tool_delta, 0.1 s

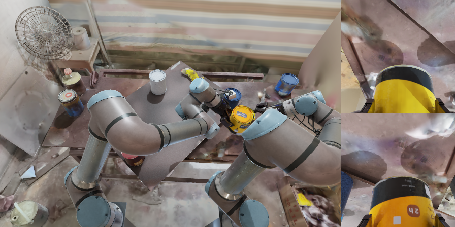R 439 875 573, -71 70 9, -13 0 -99, 83. L 346 880 585, 68 72 -9, 12 2 99, 81. Camera 1061, 2 82 57, 100 -3 0

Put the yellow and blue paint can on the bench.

R518500494501500502490 L488502518501499502490
